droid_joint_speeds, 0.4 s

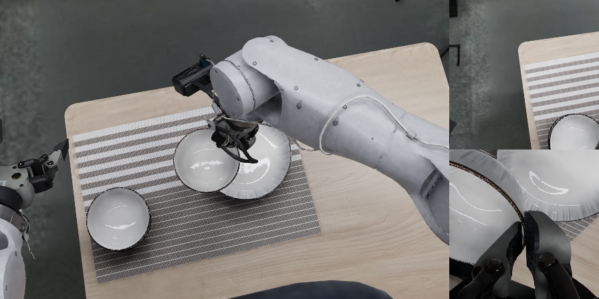R joints -16 -71 8 -66 -10 21 78, 450 -61 159, -8 14 -99, 45 -88 -15, 2. L joints 89 -84 -94 -127 78 -6 -63, 462 253 309, 83 -10 -55, -13 -99 -1, 121. Camera 196 -1 1098, 25 -5 -97, -18 -98 0

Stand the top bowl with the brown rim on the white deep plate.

[-0.08, 0.04, -0.05, 0.47, -0.01, -0.57, -0.18, 1.00, 0.00, 0.00, 0.00, 0.00, 0.00, 0.00, 0.00, 0.00]
